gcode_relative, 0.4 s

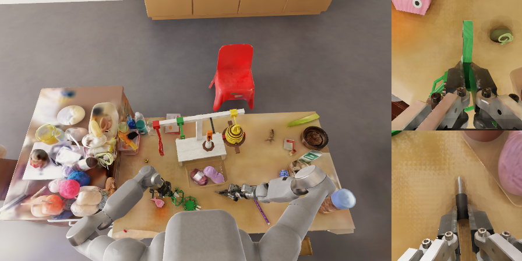R 337 -155 13, 18 66 -73, 96 -26 0, 14. L 325 150 72, -14 -29 -95, 90 -43 0, 8. Camera 32 10 1451, 46 -1 -89, -4 -100 -1

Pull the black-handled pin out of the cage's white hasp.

T1 G91 G1 X0.0 Y0.0 Z0.0 A0.0 B0.0 C0.0 S33.8
T2 G91 G1 X-0.8 Y1.3 Z-0.9 A0.1 B0.2 C0.1 S0.0
